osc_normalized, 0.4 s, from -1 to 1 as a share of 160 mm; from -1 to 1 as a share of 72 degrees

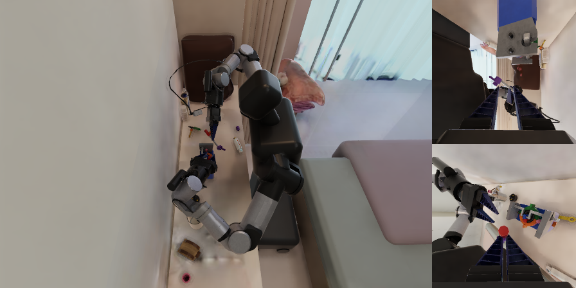R 257 -45 246, 10 79 -60, 27 -61 -75, 8. L 267 39 226, -28 -85 -44, 95 -31 -1, 34. Camera 231 654 1118, 1 -61 -79, -100 -1 0

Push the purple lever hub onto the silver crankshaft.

[-0.133, -0.226, -0.028, 0.002, 0.495, -0.367, 1.00, -0.028, 0.043, -0.100, -0.187, -0.355, -0.222, -0.01]
